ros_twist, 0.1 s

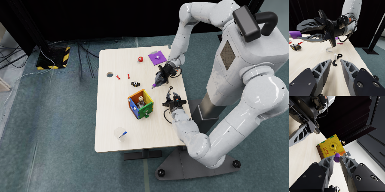R 304 -177 100, 64 77 -1, 39 -32 86, 18. L 205 -131 36, 3 -95 -32, -100 -3 1, 25. Camera 428 470 1071, -4 -50 -86, -100 9 0

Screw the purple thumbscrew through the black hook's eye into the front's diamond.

right_twist: {linear: {x: 0.000, y: 0.000, z: 0.000}, angular: {x: 0.00, y: 0.00, z: 0.00}}
right_gripper: {position: 0.000}
left_twist: {linear: {x: -0.001, y: -0.025, z: -0.004}, angular: {x: 0.00, y: 0.00, z: 0.00}}
left_gripper: {position: 0.026}
